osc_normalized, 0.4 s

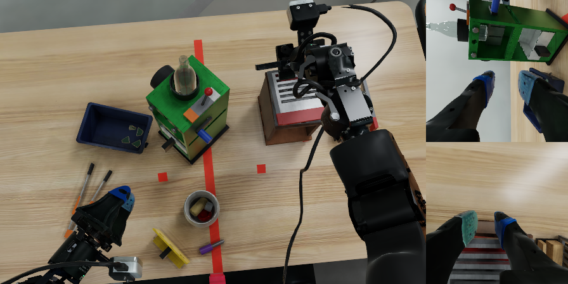R 487 -189 150, 53 3 -84, 8 -100 2, 17. L 244 133 189, 75 -63 -21, -26 0 -96, 25. Camera 149 0 813, 26 -3 -96, -10 -99 0

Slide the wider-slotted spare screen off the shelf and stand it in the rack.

[-0.096, -0.030, -0.014, -0.013, 0.016, 0.013, 0.67, 0.000, 0.000, 0.000, 0.000, 0.000, 0.000, 0.49]
